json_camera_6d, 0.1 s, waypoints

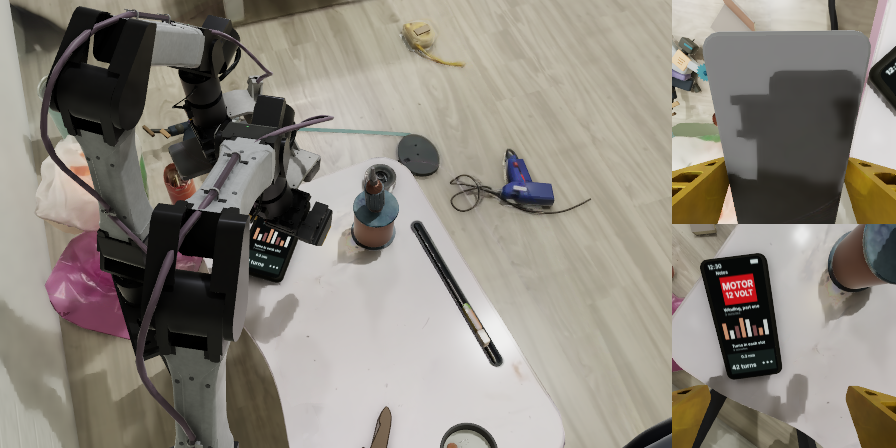R -80 -2 1135, 11 38 92, 91 33 -25, 94. L -201 -134 1274, 4 51 86, 44 76 -47, 76. Camera 1346, 0 -53 -85
{"right": {"position": [-0.080, -0.002, 1.135], "rotation": [0.400, -0.862, 0.310, 0.909, 0.332, -0.251], "gripper": 0.094}, "left": {"position": [-0.201, -0.134, 1.274], "rotation": [0.896, -0.399, 0.195, 0.442, 0.762, -0.473], "gripper": 0.076}}

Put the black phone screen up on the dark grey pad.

{"right": {"position": [-0.099, -0.028, 1.164], "rotation": [0.335, -0.886, 0.322, 0.939, 0.287, -0.190], "gripper": 0.094}, "left": {"position": [-0.194, -0.149, 1.272], "rotation": [0.902, -0.407, 0.145, 0.424, 0.770, -0.476], "gripper": 0.034}}
